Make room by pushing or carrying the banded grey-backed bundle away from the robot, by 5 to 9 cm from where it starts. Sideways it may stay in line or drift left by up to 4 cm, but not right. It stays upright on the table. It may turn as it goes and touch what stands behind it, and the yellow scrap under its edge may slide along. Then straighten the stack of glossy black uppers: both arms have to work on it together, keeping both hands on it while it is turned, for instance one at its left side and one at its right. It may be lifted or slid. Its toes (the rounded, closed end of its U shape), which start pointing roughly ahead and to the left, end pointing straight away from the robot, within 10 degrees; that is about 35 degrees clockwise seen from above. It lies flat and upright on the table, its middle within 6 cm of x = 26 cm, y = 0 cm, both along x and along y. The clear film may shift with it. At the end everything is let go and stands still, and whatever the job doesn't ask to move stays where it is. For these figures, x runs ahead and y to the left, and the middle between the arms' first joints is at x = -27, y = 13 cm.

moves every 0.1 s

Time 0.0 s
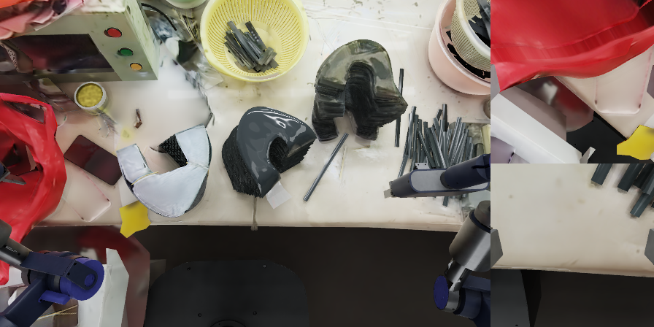C575 R608693281501600499600499503090e619676223 L367675277500600505571497570090e404665237

L505498504500501500500e502499500
L521492514501504501500e507495502
L542485525502507503500e513492503
L561479531502510505500e519488505
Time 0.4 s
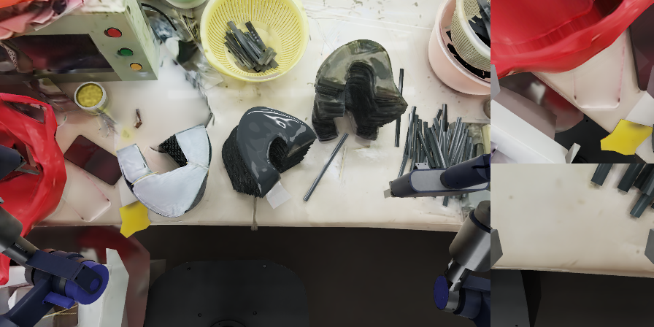C575 R608693281501600499600499503090e619676223 L380671285497600507575498566090e408663238

L576476531503512506500e524485505
L586474525503512506500e526483505
L590474516503511507500e527481504
L588477506504510508500e527481502
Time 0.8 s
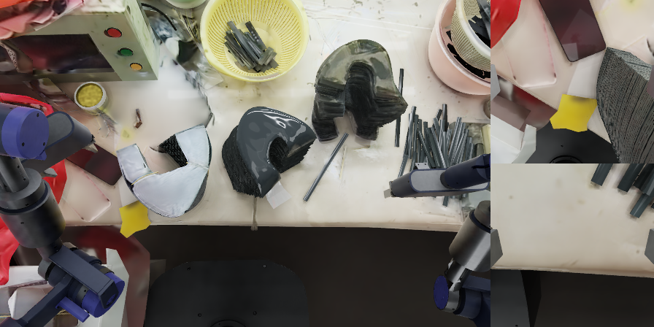C575 R608693281501600499600499503090e619676223 L416660295489599513584502555090e418656240

L580481498504509508500e526482500
L566485493503507507500e522484500
L549490491502506506500e517487499
L528494494501504504500e510492499
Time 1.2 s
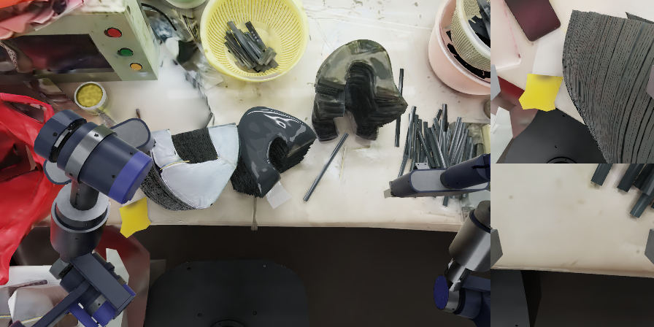C575 R608693281501600499600499503090e619676223 L441654293482597518587507549089e426650241

L510497498e504497500
hold
hold
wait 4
L496502499
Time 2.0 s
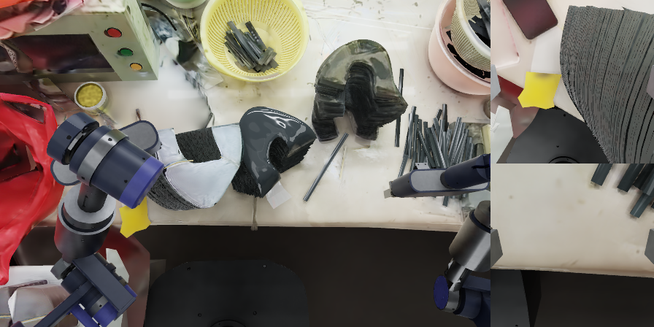C575 R608693281501600499600499503090e619676223 L443654293481596518588508547089e427650241

L492504499
L490505499
L490506499e482506506
L490506499e479506507
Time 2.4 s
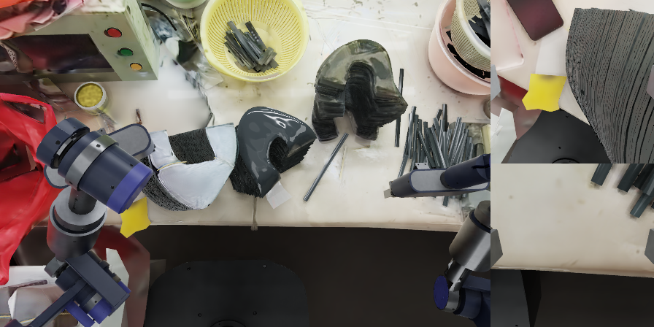C575 R608693281501600499600499503090e619676223 L439656292481596518588509547089e422652241

L490506499
L491506499
L491506499
L491506498e483506504
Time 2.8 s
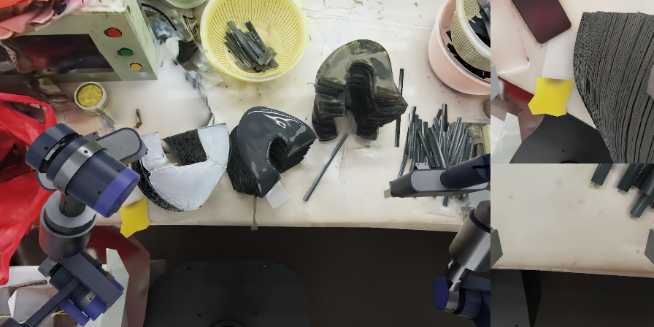C575 R608693281501600499600499503090e619676223 L435658291481596518588508547089e418654241

L491506499e481505505
L490506499
L491506499
L491506499
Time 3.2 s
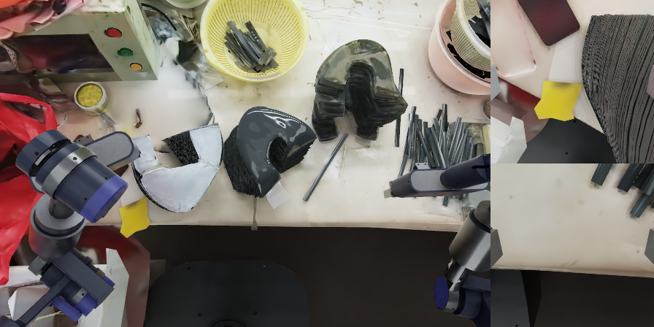C575 R608693281501600499600499503090e619676223 L431661290480596518588509547089e412656242

L492505499
L495503500e486502504
L496504500e485501505
L495504500
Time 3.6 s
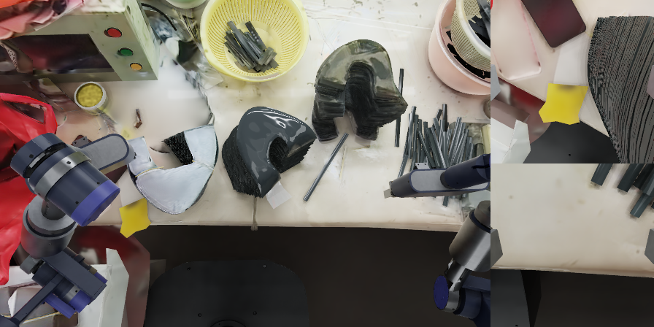C575 R608693281501600499600499503090e619676223 L428663290480596518588509547089e407658243

L495504500
L495504499
L496504499
L496503500e488501503
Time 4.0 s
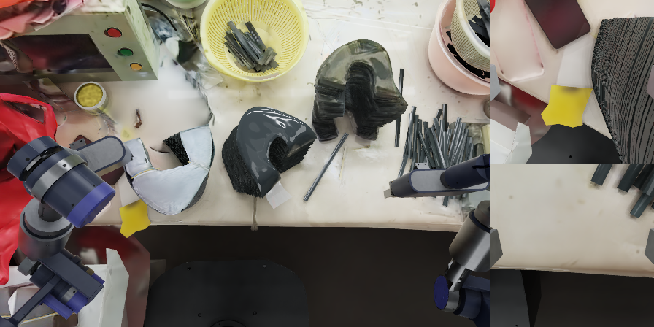C575 R608693281501600499600499503090e619676223 L426664290480596518587509548089e405659242

L496503500e487500504
L498502500
L498501500
L497501500
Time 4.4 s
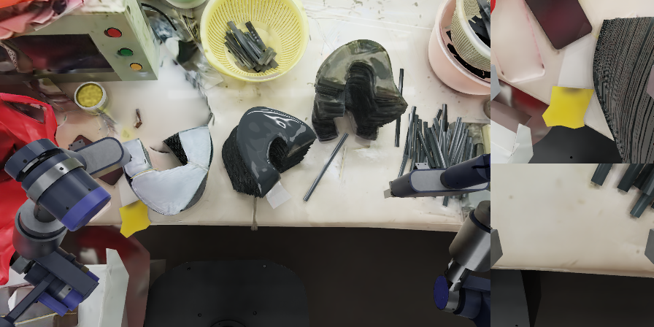C575 R608693281501600499600499503090e619676223 L425665289481596518588509547089e402659243

L497501500
L497501500
L497501500e491499503
L498500499e490499504
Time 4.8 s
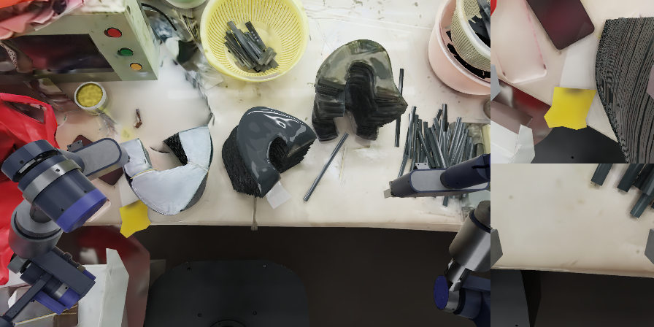C575 R608693281501600499600499503090e619676223 L424666289481596518588509547089e400659243

L498500500
L497500500
L497499500
Re500500500 Le503502498
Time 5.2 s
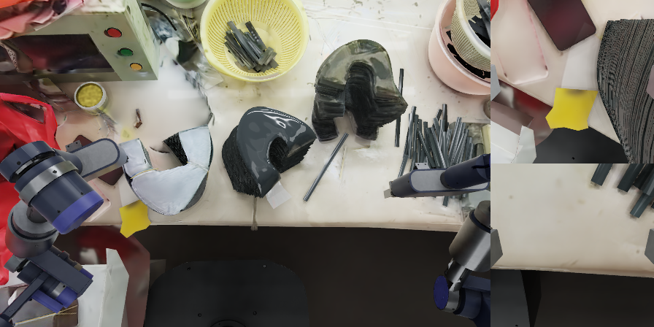C575 R608693281501600499600499503090e619676223 L424666289481596518588509547089e398659244

L499500500
L498500499
L497499499
L498499500
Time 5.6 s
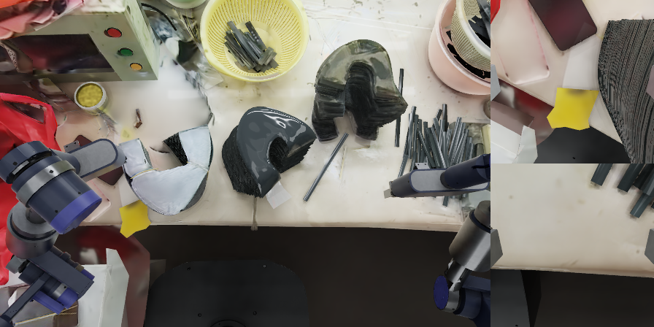C575 R608693281501600499600499503090e619676223 L423665289481596518588509546089e399659243

L498499500
L497499500
hold
hold
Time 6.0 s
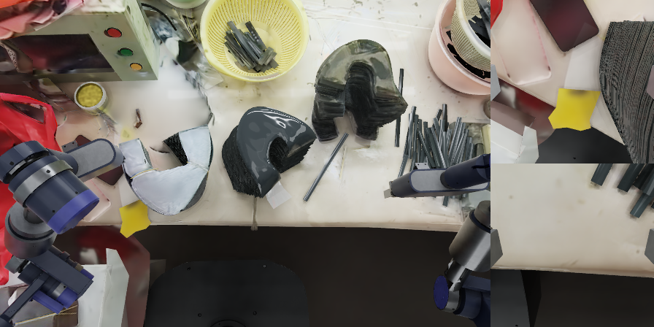C575 R608693281501600499600499503090e619676223 L422665289481596518588509547089e399659243

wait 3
L500495500502501498500
L500489500503502497500
L499487500503502497500
L499487501503502496500
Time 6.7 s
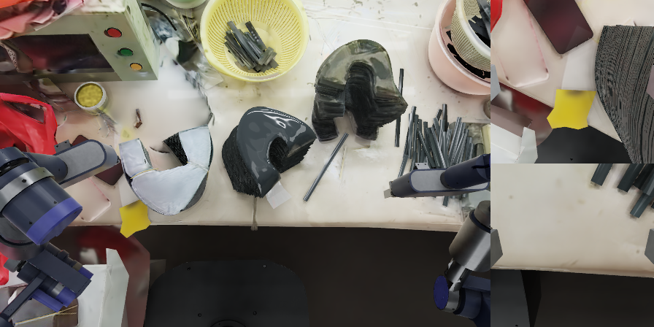C575 R608693281501600499600499503090e619676223 L422661289485596523589503545089e398659244

L500487501503502496500
L500487500503502496500
L501488501503502496500
L503488501503502497500
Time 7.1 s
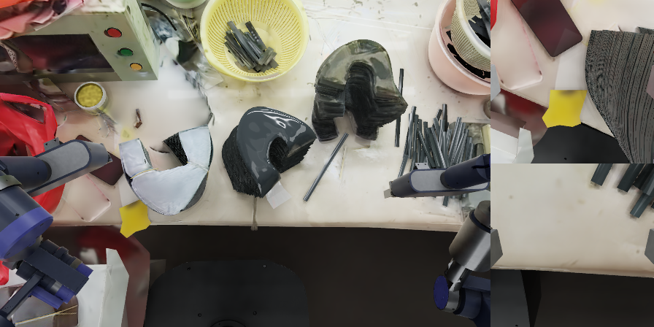C575 R608693281501600499600499503090e619676223 L422655289492596528591496542089e399658245

Re500500500 L502493500e503498502
L506497501
L510496503
L512497503499500501500
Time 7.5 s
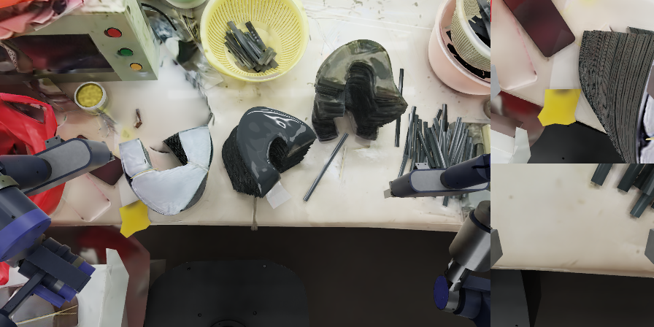C575 R608693281501600499600499503090e619676223 L425653290492596528591495541089e401656246

L513499503
L513499503
L512500503
L512500503499500501500
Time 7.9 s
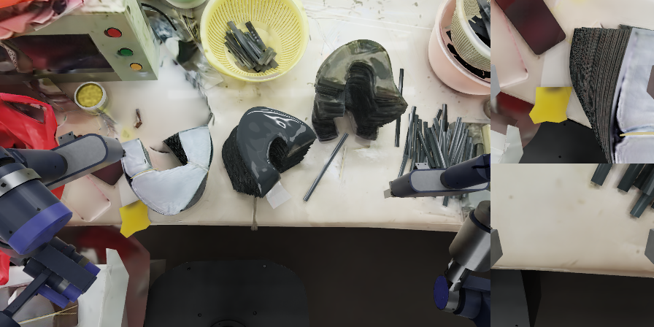C575 R608693281501600499600499503090e619676223 L430653291492596528591496541089e404655247

L512500502498500502500
L508500501
L507500501499500502500
L508501502
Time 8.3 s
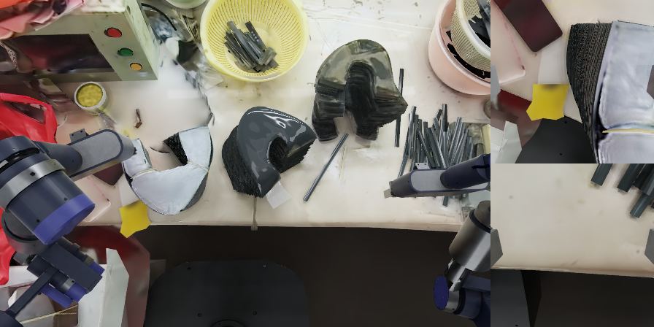C575 R608693281501600499600499503090e619676223 L434654292489596525591500541089e407652248

L508500502499500501500
L507500502499500502500
L507500502
L507500501499500501500
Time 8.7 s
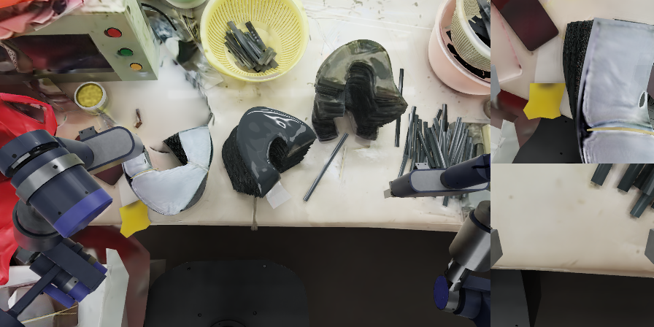C575 R608693281501600499600499503090e619676223 L437654293487596524591502541089e409651248

L506500501e500495504
L505500501499500501500e499495504
L504501501
L504501501499500501500
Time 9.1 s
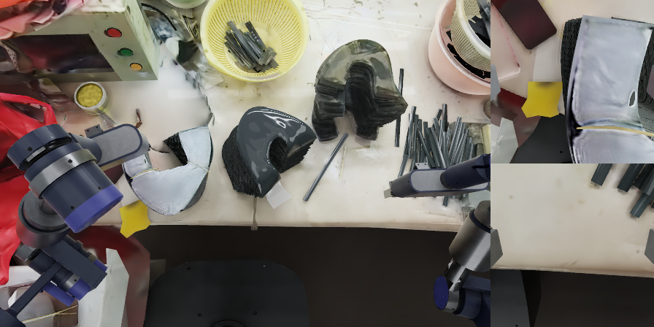C575 R608693281501600499600499503090e619676223 L439654294485596522591504541089e410649249

L504500501
L504500501
L503500501500500501500
L502500500e498496504
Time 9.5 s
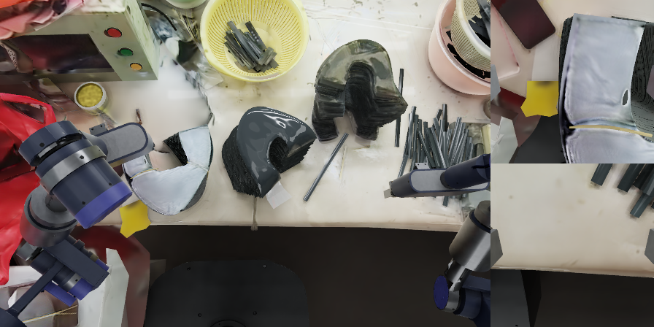C575 R608693281501600499600499503090e619676223 L441654294484596522591506541089e411648250

L503500500e498497503
L502500501499500501500
L502500501
L502501501
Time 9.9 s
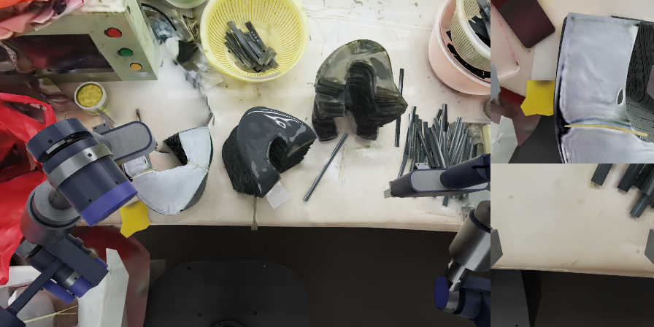C575 R608693281501600499600499503090e619676223 L441654294483596521591507541089e411647251

L503501500
L503500500
L502500501499500501500
L502500501
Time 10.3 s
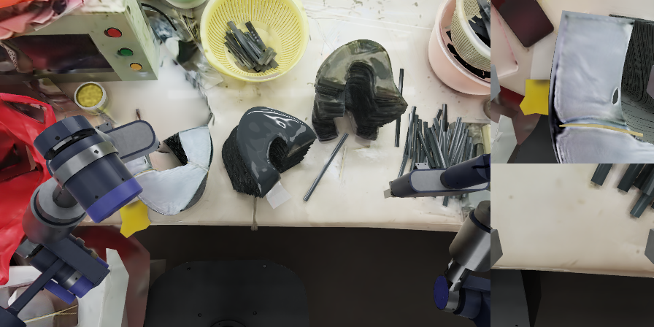C575 R608693281501600499600499503090e619676223 L442654294483596520591508541089e412647251

L502500500
L502500500
L503500500
Le497497504
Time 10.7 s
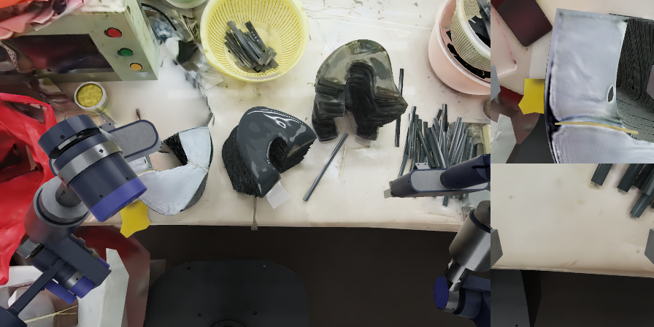C575 R608693281501600499600499503090e619676223 L443654294483596520591508541089e412646251

Le496497504
hold
hold
hold
L501505502500501501500
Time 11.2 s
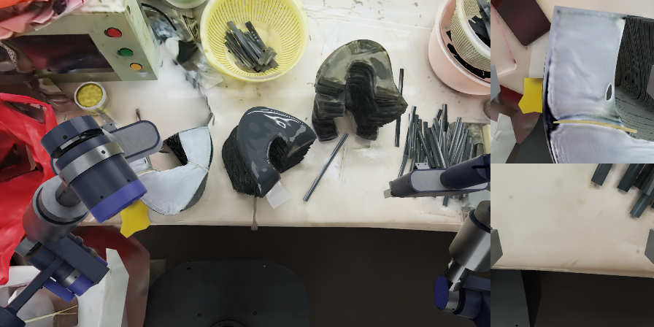C575 R608693281501600499600499503090e619676223 L444655295483596520591508541089e411646251

L503510504500502501500
L503512503500502500500
L501512501500503500500e486503503
L500512500499502500482e484502504
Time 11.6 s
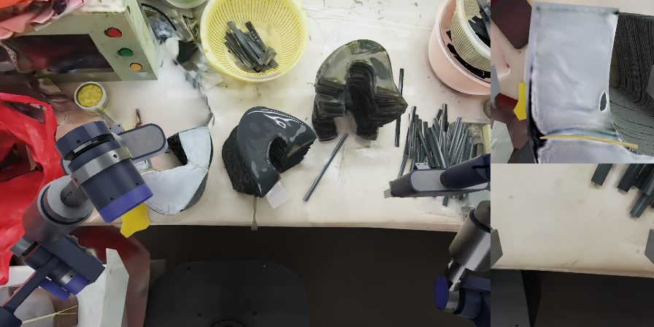C575 R608693281501600499600499503090e619676223 L445659296483596521592508538089e408647251

L500511501500501500482
L500508500500501500495
L500507500
L500508500
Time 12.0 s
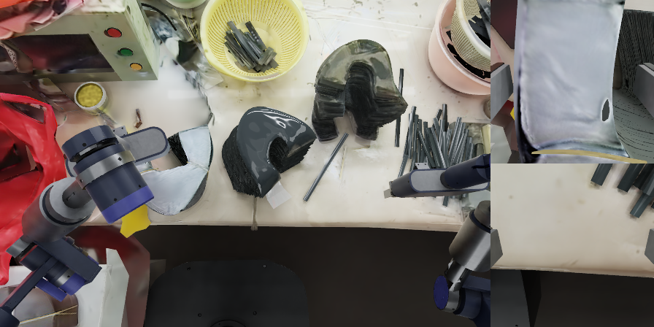C575 R608693281501600499600499503090e619676223 L445663296483596521593508536073e405649251

L500508500e489500503
L500505500e489497506
L499504500
L500506500
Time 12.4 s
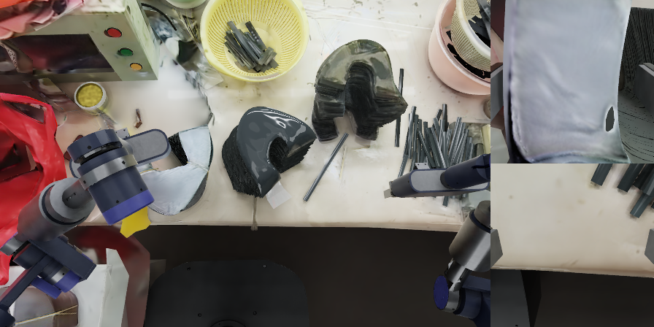C575 R608693281501600499600499503090e619676223 L445665296483596521593508536073e402649252

L500506501
L500505500
L500504500
L500502500500500500460e494497504
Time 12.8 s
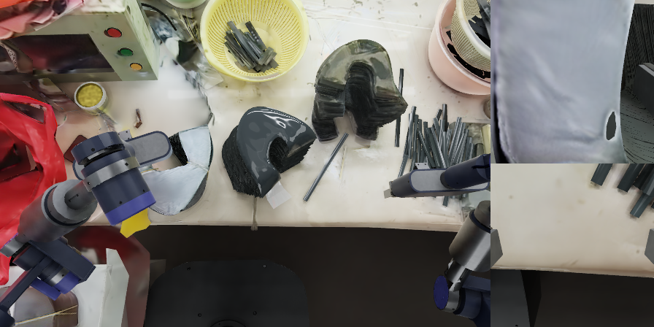C575 R608693281501600499600499503090e619676223 L445667296483596520593509536065e401650251

L499500500500500500460e494497504
L499500500500499500460
L500500500500499500460
L500500500500500500460
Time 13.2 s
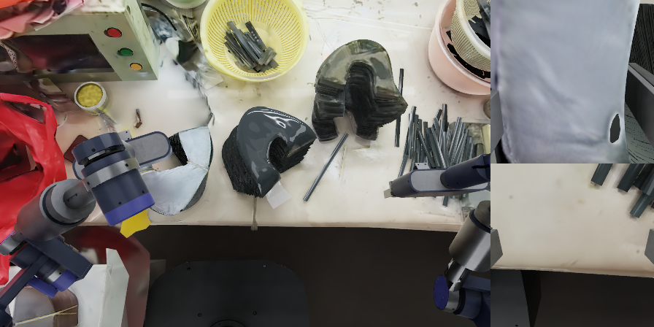C575 R608693281501600499600499503090e619676223 L445668296483596520593509536056e400649252

L500500500500500500460
L500496500
L500493500
L500490500
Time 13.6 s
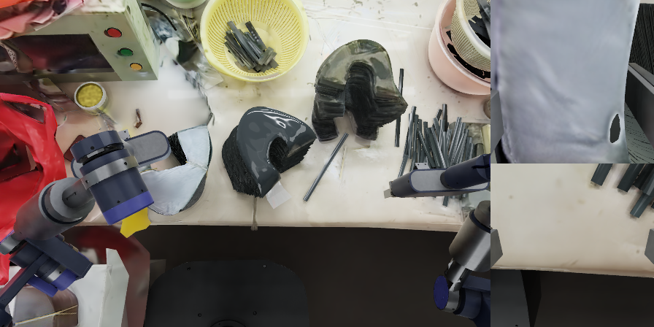C575 R608693281501600499600499503090e619676223 L444666295483596520593509536055e401648253

L501488500
L501492500
L501497500e496496504
L500499500e495497504
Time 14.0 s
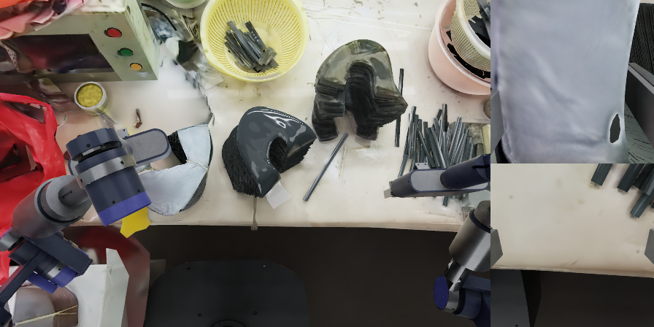C575 R608693281501600499600499503090e619676223 L445664295483597520593509536055e401647254

hold
hold
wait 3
L498500506
L496500511
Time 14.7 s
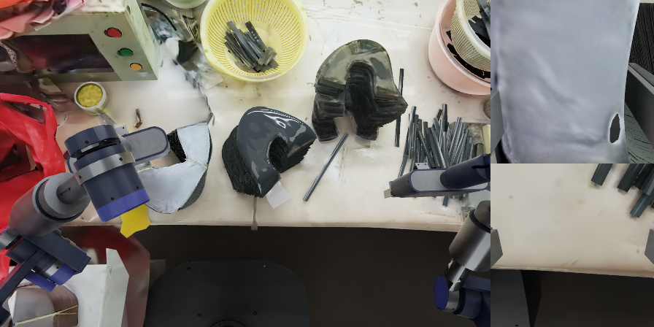C575 R608693281501600499600499503090e619676223 L445664296483597520593509535055e400646255

L495500512
L496500511
L496500511
L495500512
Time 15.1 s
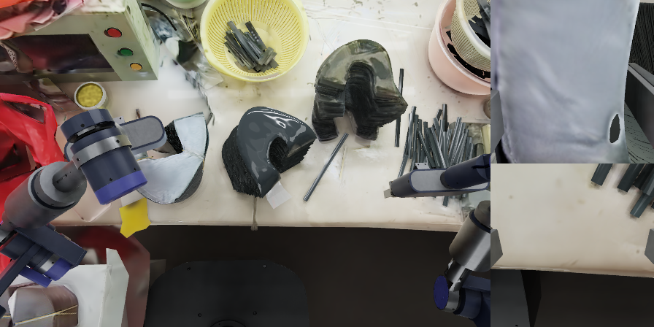C575 R608693281501600499600499503090e619676223 L442664302483597520593509536055e398644256

L495500512
L495500512
L496500511
L495500511
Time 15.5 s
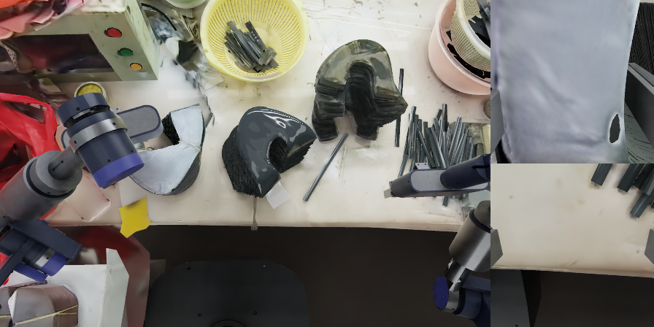C575 R608693281501600499600499503090e619676223 L440664307483597520593509536055e396642258

L496500512
L495500512
L495501511
L495501512
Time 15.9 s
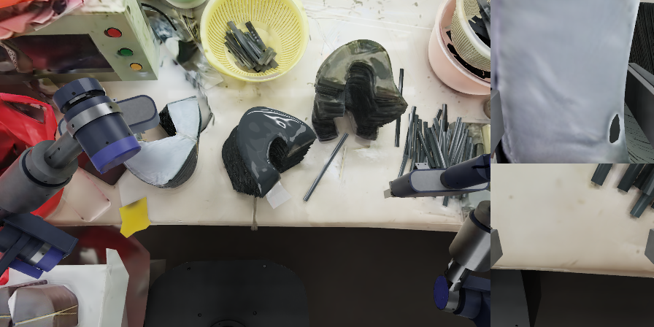C575 R608693281501600499600499503090e619676223 L438664312483597520593509536055e394641259

L497505509
L498508506
L499508503
L499505501
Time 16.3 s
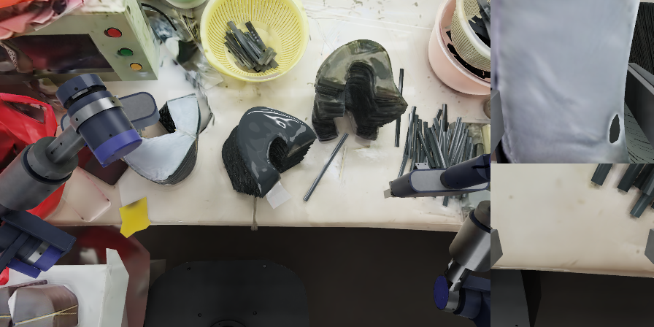C575 R608693281501600499600499503090e619676223 L438667314483597520593509536055e393641259

L500504500
L500504500
L500502500500500500522
L500501500500500500522
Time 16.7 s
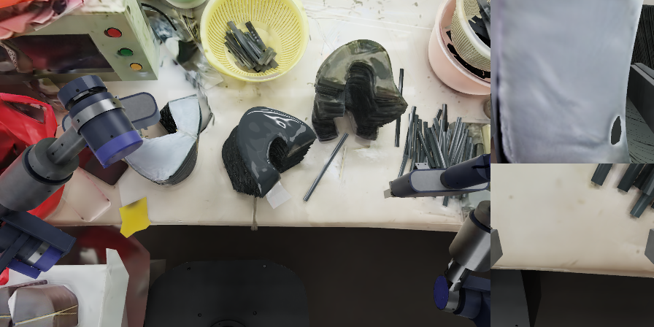C575 R608693281501600499600499503090e619676223 L438667314483596520593509536063e392641259

L499501500500500500513
hold
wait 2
L501494500
L501489499
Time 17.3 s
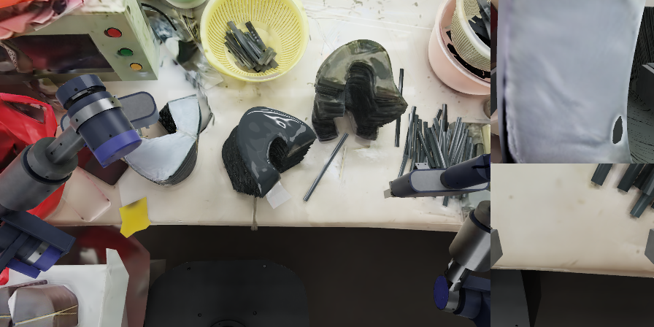C575 R608693281501600499600499503090e619676223 L437666314483596520593509536076e392641259

L500488499
L501488499
L501487499
L501487499
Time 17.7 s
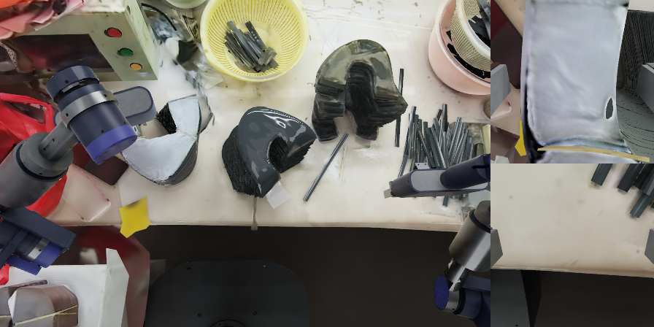C575 R608693281501600499600499503090e619676223 L437661314483596520593509536076e394638261

L501488499
L501488499
L501488499
L501487499
